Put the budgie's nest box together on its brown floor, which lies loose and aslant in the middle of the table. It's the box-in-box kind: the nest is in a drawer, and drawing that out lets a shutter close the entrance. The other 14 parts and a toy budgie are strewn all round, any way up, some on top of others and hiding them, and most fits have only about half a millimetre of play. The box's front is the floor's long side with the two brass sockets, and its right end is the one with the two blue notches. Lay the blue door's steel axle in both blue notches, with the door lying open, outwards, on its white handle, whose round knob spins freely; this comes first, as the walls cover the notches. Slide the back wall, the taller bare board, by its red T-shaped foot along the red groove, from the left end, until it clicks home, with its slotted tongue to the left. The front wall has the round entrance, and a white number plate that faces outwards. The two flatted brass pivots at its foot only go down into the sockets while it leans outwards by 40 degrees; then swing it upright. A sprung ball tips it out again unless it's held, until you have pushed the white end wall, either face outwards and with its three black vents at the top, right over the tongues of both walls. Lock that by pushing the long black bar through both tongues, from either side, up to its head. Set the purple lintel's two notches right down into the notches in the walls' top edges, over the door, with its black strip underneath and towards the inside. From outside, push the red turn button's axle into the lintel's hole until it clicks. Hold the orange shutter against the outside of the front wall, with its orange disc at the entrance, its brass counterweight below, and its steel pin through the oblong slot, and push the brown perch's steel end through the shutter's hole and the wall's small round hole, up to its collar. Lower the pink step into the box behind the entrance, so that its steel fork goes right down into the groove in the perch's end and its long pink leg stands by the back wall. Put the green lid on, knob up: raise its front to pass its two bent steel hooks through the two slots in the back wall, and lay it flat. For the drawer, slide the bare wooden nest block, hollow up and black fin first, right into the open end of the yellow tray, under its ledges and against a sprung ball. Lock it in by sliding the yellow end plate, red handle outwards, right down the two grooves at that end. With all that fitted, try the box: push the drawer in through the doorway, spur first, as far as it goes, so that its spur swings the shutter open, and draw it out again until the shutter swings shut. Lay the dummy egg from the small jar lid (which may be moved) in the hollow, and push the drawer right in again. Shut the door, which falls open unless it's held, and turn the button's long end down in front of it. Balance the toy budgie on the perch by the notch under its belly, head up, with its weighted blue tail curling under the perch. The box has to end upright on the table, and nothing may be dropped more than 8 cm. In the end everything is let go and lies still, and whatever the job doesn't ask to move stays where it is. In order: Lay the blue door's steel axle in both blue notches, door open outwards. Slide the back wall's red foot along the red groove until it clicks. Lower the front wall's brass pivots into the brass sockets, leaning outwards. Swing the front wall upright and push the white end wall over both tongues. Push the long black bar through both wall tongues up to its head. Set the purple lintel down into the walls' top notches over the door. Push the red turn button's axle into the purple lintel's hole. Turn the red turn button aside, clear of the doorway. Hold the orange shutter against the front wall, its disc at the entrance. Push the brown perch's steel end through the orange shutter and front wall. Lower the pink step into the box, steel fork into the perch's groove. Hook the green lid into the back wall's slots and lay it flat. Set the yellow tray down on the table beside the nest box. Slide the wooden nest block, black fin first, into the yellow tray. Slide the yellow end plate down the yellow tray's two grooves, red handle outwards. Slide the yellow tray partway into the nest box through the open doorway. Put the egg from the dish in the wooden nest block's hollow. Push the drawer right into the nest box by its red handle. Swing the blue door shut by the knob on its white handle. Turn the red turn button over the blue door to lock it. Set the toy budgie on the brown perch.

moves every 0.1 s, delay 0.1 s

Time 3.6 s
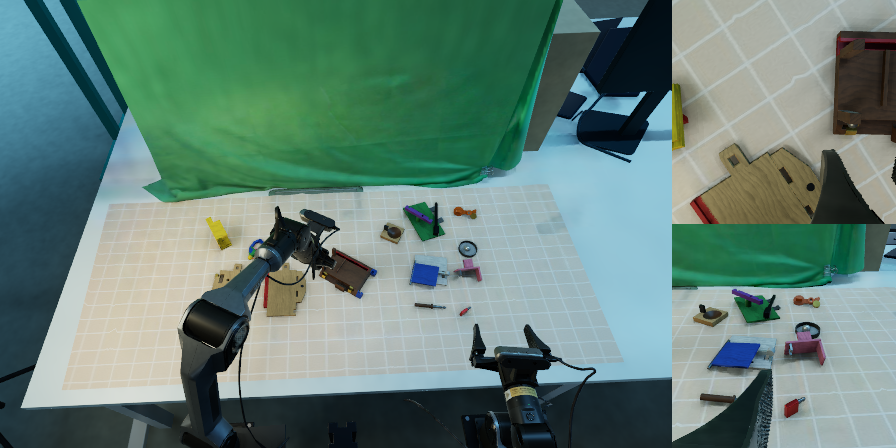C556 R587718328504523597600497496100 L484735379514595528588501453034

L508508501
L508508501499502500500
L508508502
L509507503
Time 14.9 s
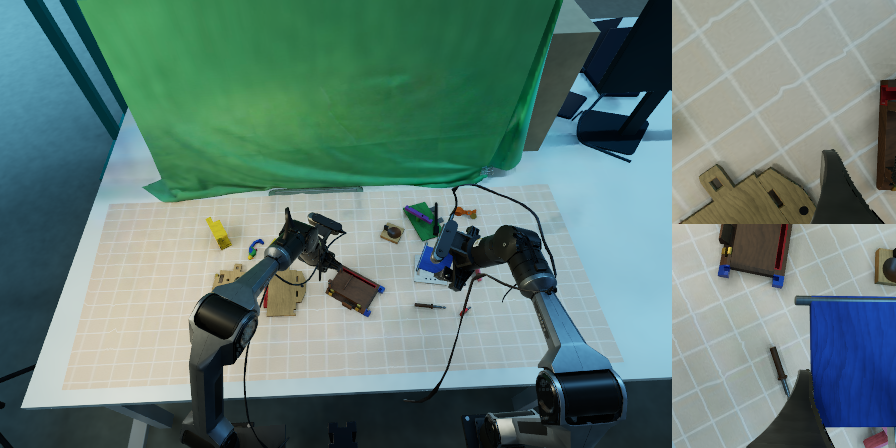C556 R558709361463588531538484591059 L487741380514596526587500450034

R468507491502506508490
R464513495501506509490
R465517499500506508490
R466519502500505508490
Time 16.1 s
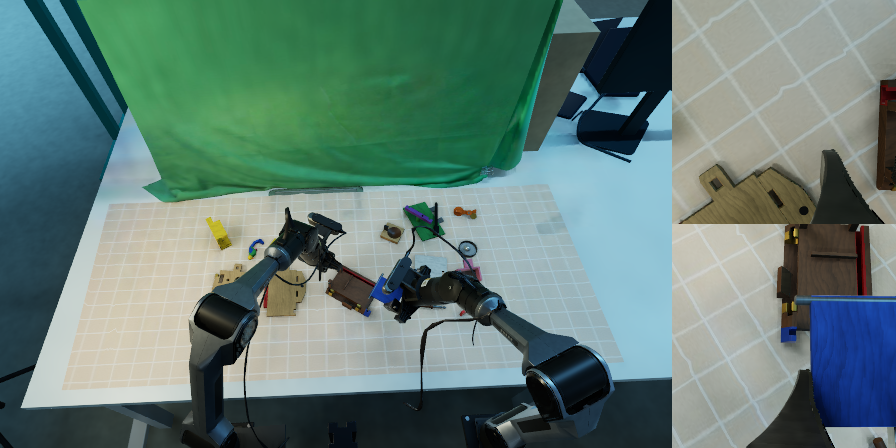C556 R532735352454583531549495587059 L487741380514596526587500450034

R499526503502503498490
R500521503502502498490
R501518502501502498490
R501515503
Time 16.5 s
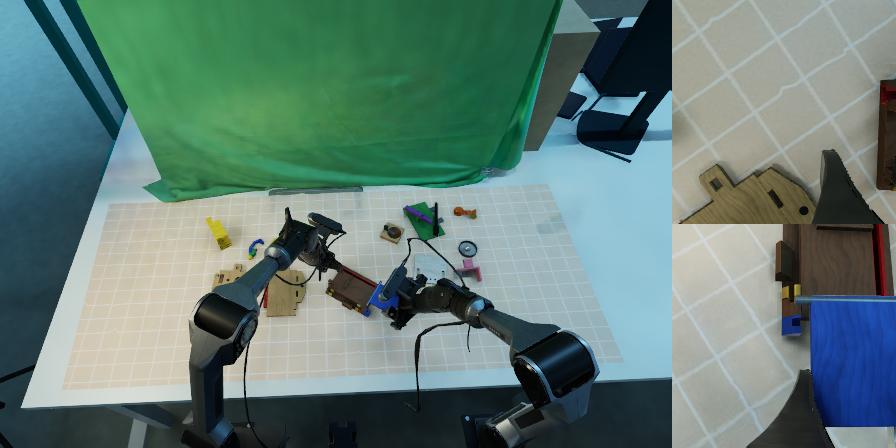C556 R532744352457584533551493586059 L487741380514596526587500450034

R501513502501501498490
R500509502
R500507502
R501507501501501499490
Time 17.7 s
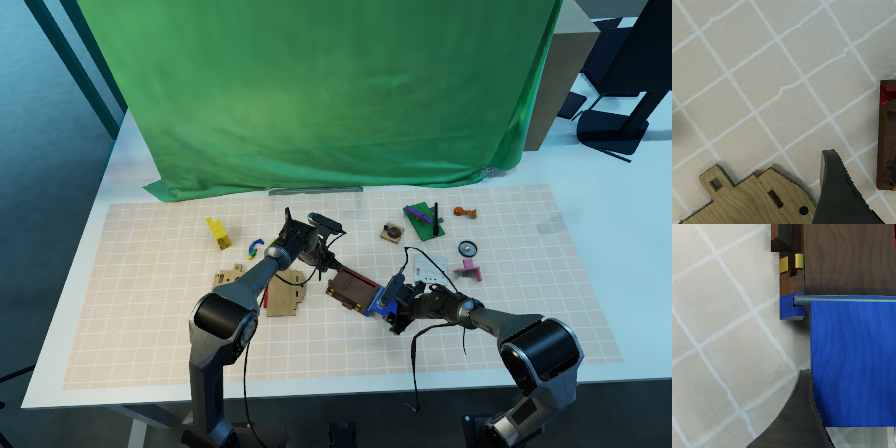C556 R533752352461586533552491585059 L487741380514596526587500450034

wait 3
R498502502
R496504503
R496504503
R497504502
R498504502
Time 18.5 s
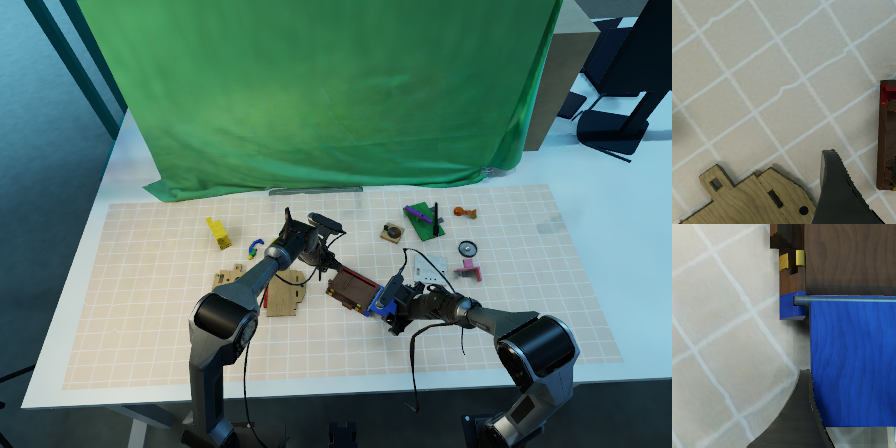C556 R533754352461586533553491585059 L487741380514596526587500450034

R498502502
R499501501
hold
hold
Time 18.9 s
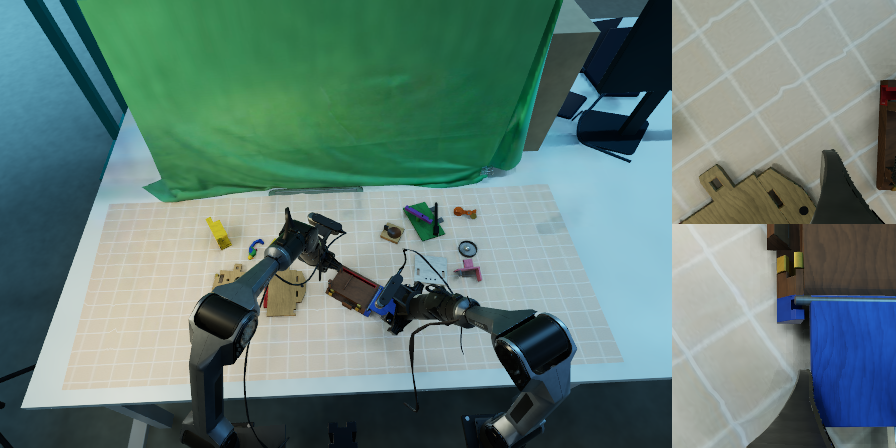C556 R532755353461586534553491585059 L487741380514596526587500450034

R499498499
R499497499499500501490
R499499499
R499500500
hold
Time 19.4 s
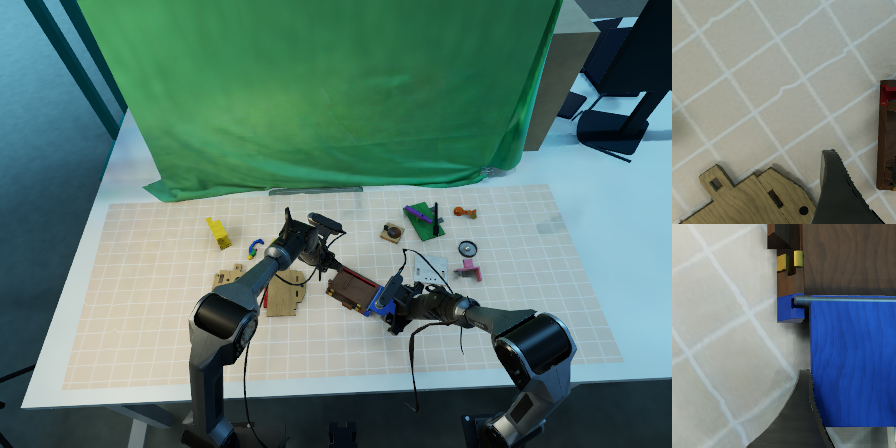C556 R532755353461586534553491584059 L487741380514596526587500450034

hold
hold
hold
R499500499
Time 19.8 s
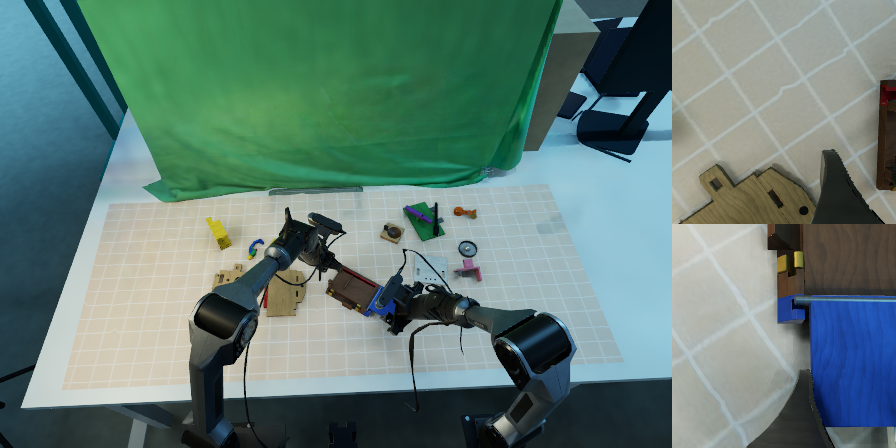C556 R532755353461586534553491585059 L487741380514596526587500450034

R498501498
R499502499
R499502500
R500502500
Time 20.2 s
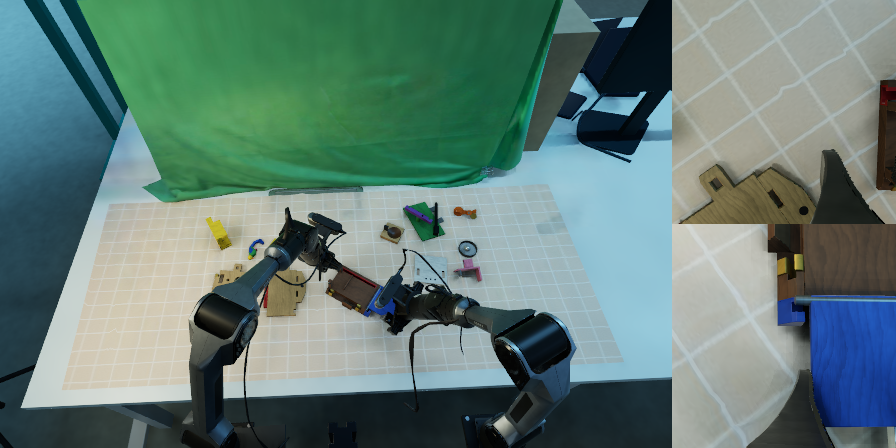C556 R532755353460585534553491584059 L487741380514596526587500450034

R501502500
R500503500
R500503499
R500503498
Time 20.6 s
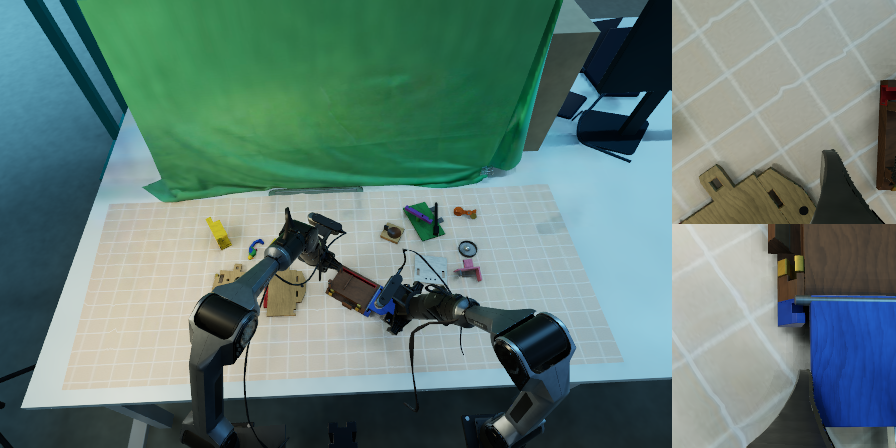C556 R532755353460585534553491585059 L487741380514596526587500450034

R500503497
R499503497
R499503496
R500503497
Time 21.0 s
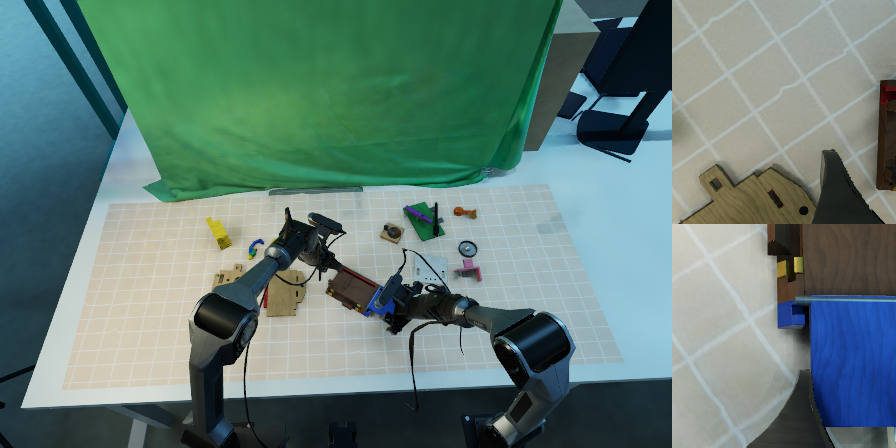C556 R531755353460585534553491584059 L487741380514596526587500450034

R501504497
R501503497
R502503498
R502503498
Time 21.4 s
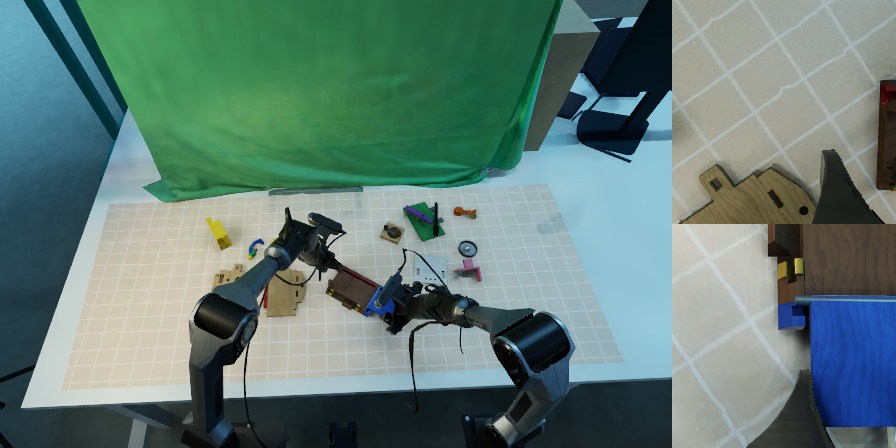C556 R531755353460585534553492584059 L487741380514596526587500450034

R503503499
R503504499
R502504500
R501506498
R501508497
R501508497
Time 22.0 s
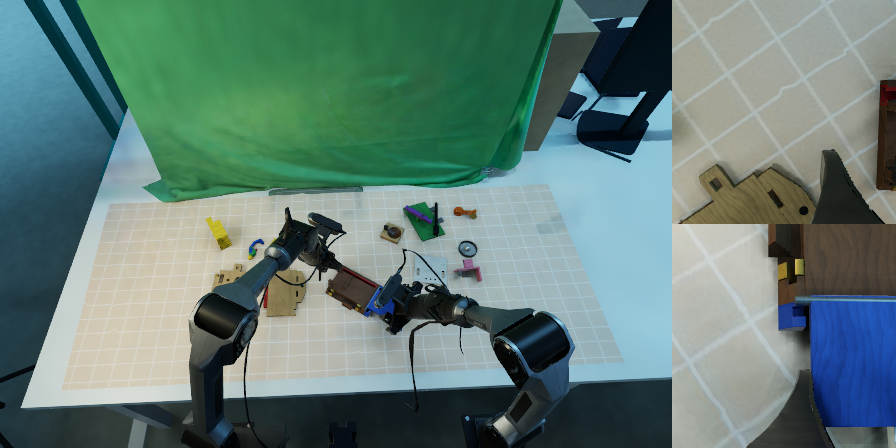C556 R531755354459585534553492584059 L487741380514596526587500450034

R502507497
R503507497
R504507496
R504507496
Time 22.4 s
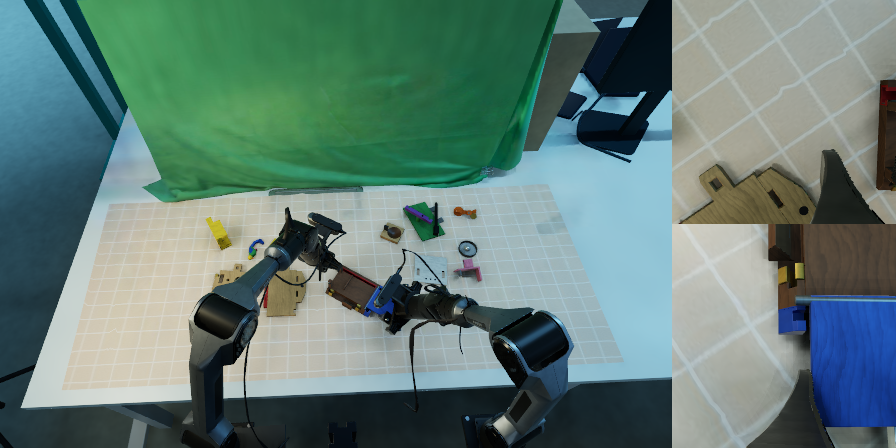C556 R531755354459584534553492584059 L487741380514596526587500450034

R504507496
R503507496
R503506496
R503506497
R503505497
R503505497
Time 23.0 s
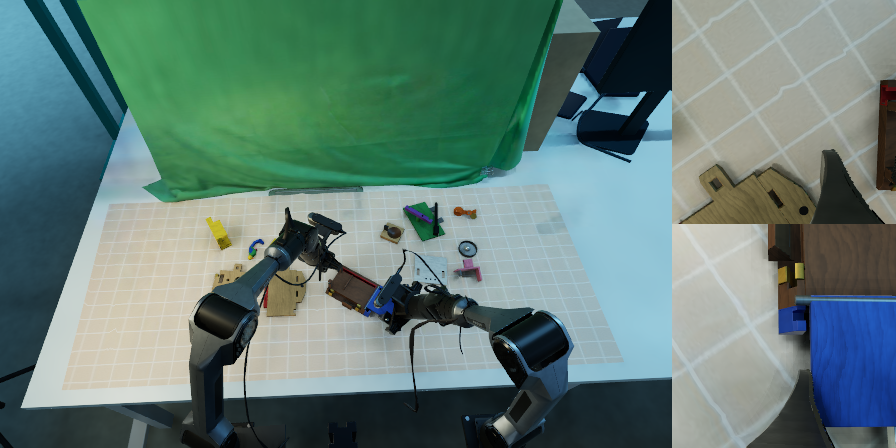C556 R531755354459584534553492584059 L487741380514596526587500450034

R503505497
R503505498
R503505498
R503505498
R503505497
R502505497
R502505497
R503505497
R501501498
R499498499500500500490
R501497498
R502497498500499499490
R503496498
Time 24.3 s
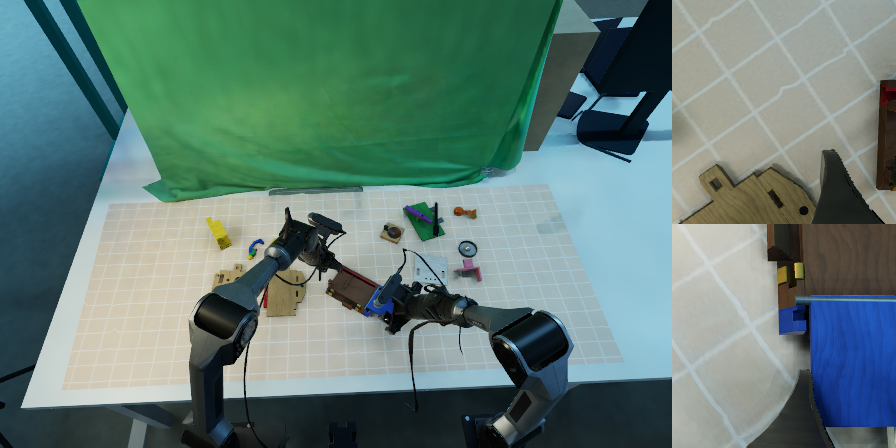C556 R531755354459585534554493584059 L487741380514596526587500450034

R503495497499499498490
R502497497
R502499498
hold
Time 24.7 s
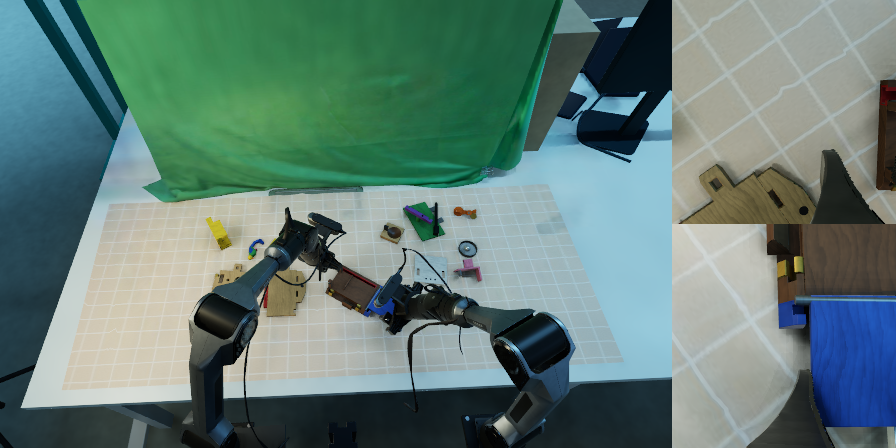C556 R531755353461586533555493583059 L487741380514596526587500450034

hold
hold
hold
hold
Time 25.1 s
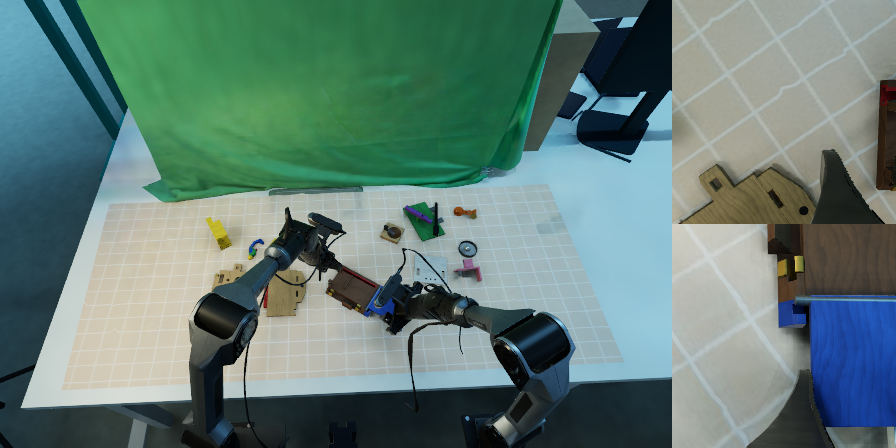C556 R532755353461586533554492584059 L487741380514596526587500450034

hold
hold
hold
hold
